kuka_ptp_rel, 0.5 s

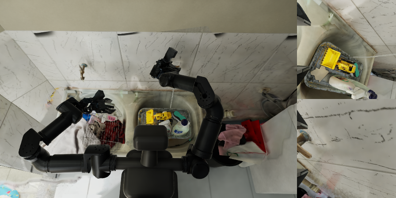R joints 52 -164 -53 -89 -166 -22 -86, 611 -157 409, 58 -58 -58, -71 -71 0, 67. L joints -43 95 -46 -127 67 29 -37, 394 253 252, 32 -69 -65, -91 -42 0, 69. Camera -147 -4 1326, 49 1 -87, 2 -100 0

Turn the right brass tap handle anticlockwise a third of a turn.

R: PTP_REL {A1 0.63, A2 0.35, A3 0.49, A4 0.58, A5 0.37, A6 0.29, A7 0.83}
R: GRIP(66.3)
L: GRIP(70.4)
